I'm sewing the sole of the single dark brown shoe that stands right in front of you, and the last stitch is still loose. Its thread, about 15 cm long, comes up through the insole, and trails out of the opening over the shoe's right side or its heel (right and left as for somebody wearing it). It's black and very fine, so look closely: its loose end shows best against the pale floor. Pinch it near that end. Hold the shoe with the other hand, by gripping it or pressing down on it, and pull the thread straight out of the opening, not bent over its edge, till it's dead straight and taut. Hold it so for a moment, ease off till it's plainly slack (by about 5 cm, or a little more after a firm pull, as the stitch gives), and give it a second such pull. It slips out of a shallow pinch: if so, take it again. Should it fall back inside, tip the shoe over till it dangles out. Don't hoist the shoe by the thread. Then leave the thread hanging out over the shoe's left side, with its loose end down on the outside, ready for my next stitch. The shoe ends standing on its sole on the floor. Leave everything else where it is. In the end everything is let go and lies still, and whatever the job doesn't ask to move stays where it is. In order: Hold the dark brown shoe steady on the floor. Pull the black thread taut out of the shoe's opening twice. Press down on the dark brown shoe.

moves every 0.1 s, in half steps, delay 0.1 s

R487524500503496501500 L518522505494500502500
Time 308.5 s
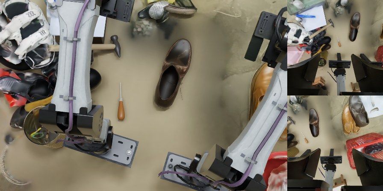C576 R573689319517589543593500464087 L480692352513588545595501470087

R475548500505492503500 L538546509487500504500
R472546498507492502500 L541548510487500504500
R466536506517488501492 L543556516485498505500
R463532516523486499492 L541558518485494507500
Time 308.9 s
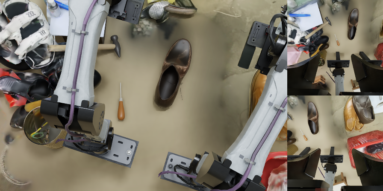C576 R570699317513591540594501466085 L486699353513592538595500467087

R456548514523484501494 L550564518484494509500
R455554516522482503488 L554572517482494510500
R458554520524482503489 L552574517482494510500
R459554523524482503493 L549572516482494510500
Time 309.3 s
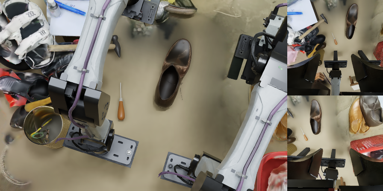C576 R564711316508589544596505472069 L495710355510595528594500467087

R459554523526482502488 L549572516482494510500
R459554523526482502489 L549574514482494510500
R459554523526482502493 L547576510480494510500
R460552527527480504489 L547578508480494510500
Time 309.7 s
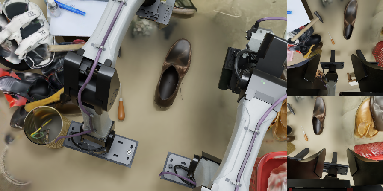C576 R558722316503587549597508479058 L502720357507598520594500467087

R462552527527480504489 L546578506480496510500
R463554529527482504493 L546576506480496510500
R463554529526480502488 L548574506480496510500
R463554529527480504489 L549570508482496510500
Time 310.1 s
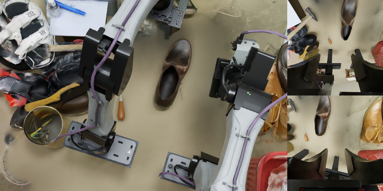C576 R552737316496585553598512487043 L511735358501600506594501467087

R465552530527480504493 L549568508482496508500
R466554532527480504488 L547568504482498508500
R467554534528480504488 L546570500479498507500
R469554535528480504493 L547572496477498507500
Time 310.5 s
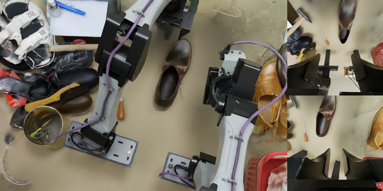C576 R547749316490582557599516494025 L518748361497600499594503467087

R471556534528478504491 L544574492477498507500
R472558538526478502491 L542576487475498506500
R472560538526478502494 L538576482473498507500
R477560539528478504500 L533578477471498507500
